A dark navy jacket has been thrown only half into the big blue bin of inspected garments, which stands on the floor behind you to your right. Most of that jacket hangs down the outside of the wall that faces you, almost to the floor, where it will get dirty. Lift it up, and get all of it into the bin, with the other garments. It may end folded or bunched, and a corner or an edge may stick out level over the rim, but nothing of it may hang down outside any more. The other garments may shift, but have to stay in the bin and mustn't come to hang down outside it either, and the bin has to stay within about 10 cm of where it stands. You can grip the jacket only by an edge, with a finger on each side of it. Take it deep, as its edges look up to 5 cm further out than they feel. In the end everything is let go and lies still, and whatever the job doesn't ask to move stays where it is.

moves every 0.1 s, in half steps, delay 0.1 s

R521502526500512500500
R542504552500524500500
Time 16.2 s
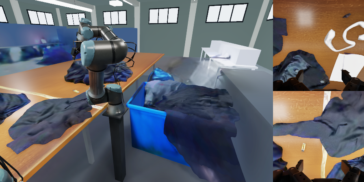C524 R377554532459590513465498406088 L302553327457589517466502406087

R577506597499544498500
R602510630499558498500
R627512650499570498500
R646516660499576498500
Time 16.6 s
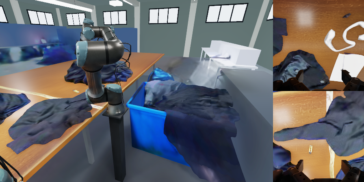C524 R384555542462590519451498413088 L302553327457589517466502406087

R664520655499580498500
R674524649499582498500
R686530635499582496500
R694536624499582496500
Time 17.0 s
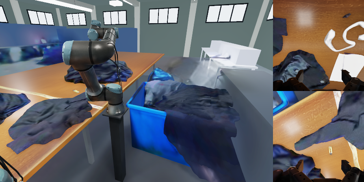C524 R402557561471591530426498433088 L302553327457589517466502406087

R703542607497582497500
R711546594497582499500
R717550576497580499500
R720554562497580499500
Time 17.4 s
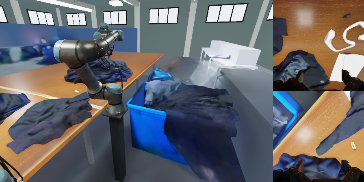C524 R426561575484591537408499462088 L302553327457589517466502406087

R721558544497580499500
R723562531497578499500
R724568513497578499500
R723572499497578499500
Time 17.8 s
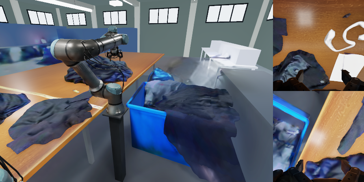C524 R452568581497592540400499494088 L302553327457589517466502406087

R721576482498578501500
R718578469498576501500
R714582453498576501500
R708586440498574501500
